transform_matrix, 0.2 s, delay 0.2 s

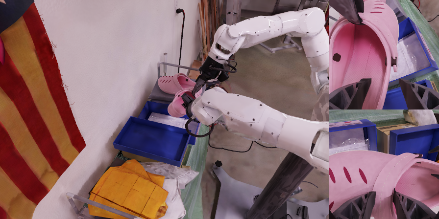R 543 28 289, 36 37 -86, 5 91 42, 23. L 532 142 266, 34 -58 -74, -79 25 -56, 42. Camera 421 763 889, 24 -68 -70, -94 -33 0
right matrix: -0.932 0.053 0.358 0.543 0.195 0.908 0.372 0.028 -0.305 0.416 -0.857 0.289; gripper: 0.023
left matrix: -0.509 -0.792 0.337 0.532 -0.776 0.253 -0.578 0.142 0.373 -0.556 -0.743 0.266; gripper: 0.042

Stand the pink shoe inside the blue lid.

right matrix: -0.932 0.054 0.358 0.544 0.195 0.908 0.371 0.028 -0.305 0.416 -0.857 0.289; gripper: 0.000
left matrix: -0.511 -0.792 0.335 0.537 -0.775 0.256 -0.578 0.134 0.372 -0.554 -0.744 0.253; gripper: 0.000
